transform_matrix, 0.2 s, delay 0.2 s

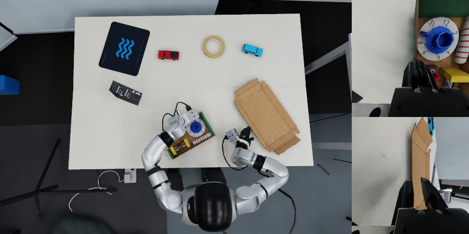R 280 -232 50, 76 -40 -52, 29 -50 82, 18. L 328 70 44, 11 -22 -97, -89 -46 0, 2. Camera 224 109 1222, 11 0 -99, -4 -100 0
right matrix: 0.586 0.292 0.756 0.280 0.768 -0.498 -0.403 -0.232 0.259 0.817 -0.516 0.050; gripper: 0.018
left matrix: 0.442 -0.890 0.112 0.328 -0.861 -0.456 -0.225 0.070 0.251 0.003 -0.968 0.044; gripper: 0.002

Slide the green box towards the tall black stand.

right matrix: 0.585 0.291 0.757 0.280 0.768 -0.497 -0.403 -0.232 0.259 0.817 -0.515 0.050; gripper: 0.017
left matrix: 0.609 -0.778 0.155 0.324 -0.752 -0.628 -0.199 0.128 0.252 0.005 -0.968 0.044; gripper: 0.000
